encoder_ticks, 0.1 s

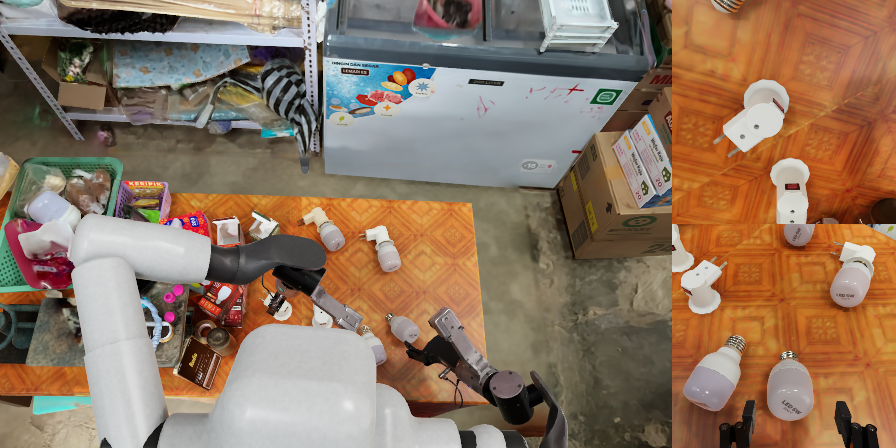R joints -61 46 17 -132 25 19 19, 262 -211 97, 58 50 -64, 66 -75 1, 65. L joints -96 20 119 -108 -16 58 -60, 336 99 107, 11 21 -97, -89 46 0, 54. Camera -26 -31 1240, 43 1 -90, 3 -100 0
1349,2571,2246,545,2335,2259,2265,65,951,2277,3399,820,1870,2712,1360,54

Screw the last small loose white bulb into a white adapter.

1334,2572,2259,549,2338,2254,2279,66,951,2277,3399,820,1870,2712,1360,54
